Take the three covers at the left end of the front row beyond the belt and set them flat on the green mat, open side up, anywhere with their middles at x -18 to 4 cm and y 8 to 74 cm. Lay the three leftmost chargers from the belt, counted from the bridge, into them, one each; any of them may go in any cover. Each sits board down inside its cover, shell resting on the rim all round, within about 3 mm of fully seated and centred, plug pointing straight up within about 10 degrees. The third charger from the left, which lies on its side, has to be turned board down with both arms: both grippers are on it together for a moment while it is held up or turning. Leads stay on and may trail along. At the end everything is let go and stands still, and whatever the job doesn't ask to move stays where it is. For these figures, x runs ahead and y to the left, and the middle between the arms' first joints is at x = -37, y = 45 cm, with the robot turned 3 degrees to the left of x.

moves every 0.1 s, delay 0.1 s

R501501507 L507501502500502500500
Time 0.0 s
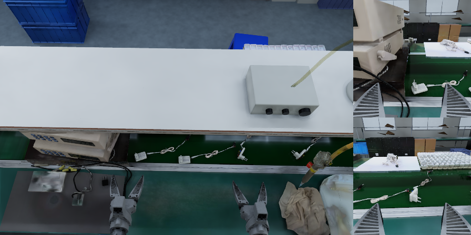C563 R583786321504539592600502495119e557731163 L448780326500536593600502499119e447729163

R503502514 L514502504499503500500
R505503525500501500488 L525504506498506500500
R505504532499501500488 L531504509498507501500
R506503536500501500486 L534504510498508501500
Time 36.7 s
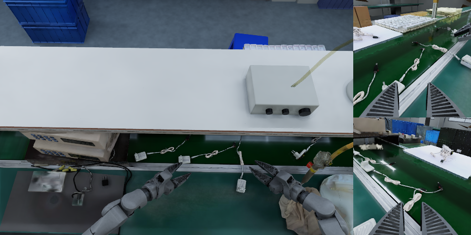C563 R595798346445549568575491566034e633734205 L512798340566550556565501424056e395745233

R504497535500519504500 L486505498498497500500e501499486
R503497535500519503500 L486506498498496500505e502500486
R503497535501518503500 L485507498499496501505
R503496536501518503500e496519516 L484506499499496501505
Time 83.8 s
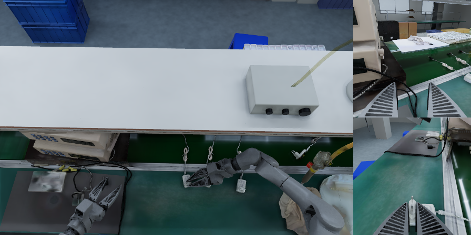C563 R516808324421557480477502597013e627744268 L433780319543537582589500454061e408705175

hold
R500500500500499500522
R500500500500499500522
R499499499500500500520
R500498499
R510490503
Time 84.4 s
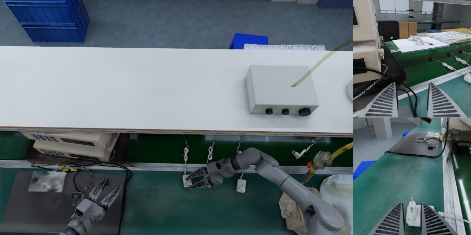C563 R516808324421557480477502597033e627743268 L433780319543537582589500454061e408705175

R519483506
R523480507501500500506
R521481506501500500506
R518484505501500500528
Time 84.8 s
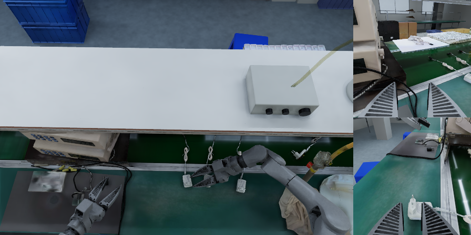C563 R522802325420557480477502597037e630740267 L433780319543537582589500454061e408705175

R516487504500500500525
R515488502500500500537
R515489503501500500526e507487498
R515489502501500500537e507487499
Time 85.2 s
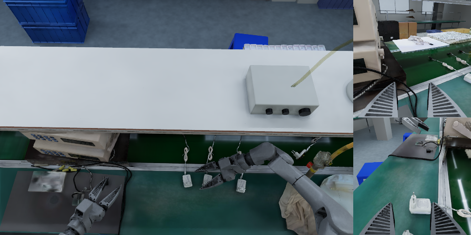C563 R529797326420557480477502597079e632736266 L433780319543537582589500454061e408705175

R515488504501500499526
R509493502500500499514
R503496502
hold
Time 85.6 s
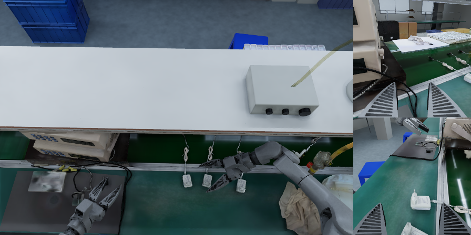C563 R533794326421558480477502597110e634733265 L433780319543537582589500454061e408705175

hold
hold
hold
hold
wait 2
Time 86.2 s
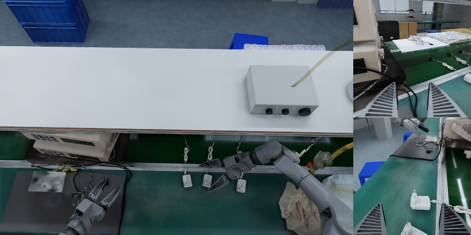C563 R533794326421558480477502597110e634733265 L433780319543537582589500454061e408705175

hold
hold
hold
hold
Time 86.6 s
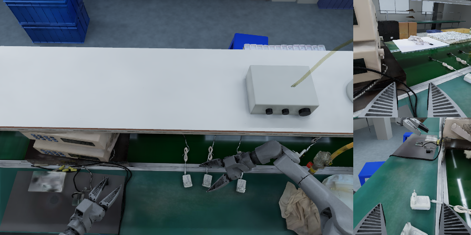C563 R533794326421558480477502597110e634733265 L433780319543537582589500454061e408705175

hold
hold
hold
hold
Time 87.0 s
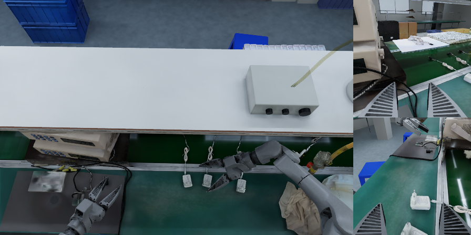C563 R533794326421558480477502597110e634733265 L433780319543537582589500454061e408705175

hold
hold
hold
hold
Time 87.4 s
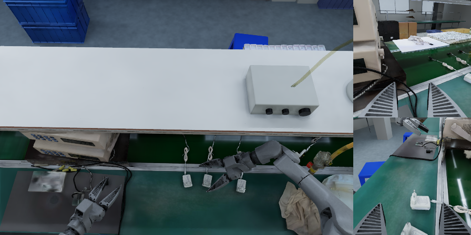C563 R533794326421558480477502597110e634733265 L433780319543537582589500454061e408705175

done
